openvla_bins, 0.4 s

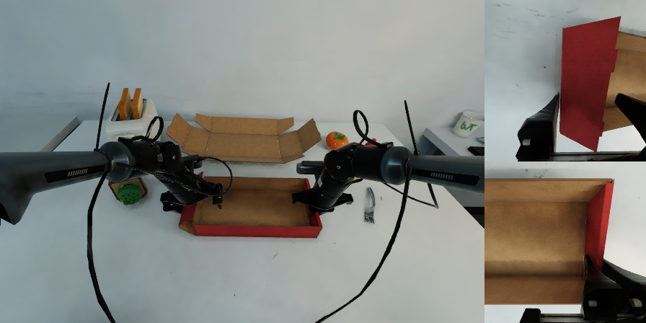R 194 135 555, -1 63 78, 100 1 0, 8. L -110 119 544, 19 59 78, 98 -16 -12, 98. Camera 512, 2 -73 -68

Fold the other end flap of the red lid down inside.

128 128 128 128 128 128 0 140 117 118 126 177 76 254
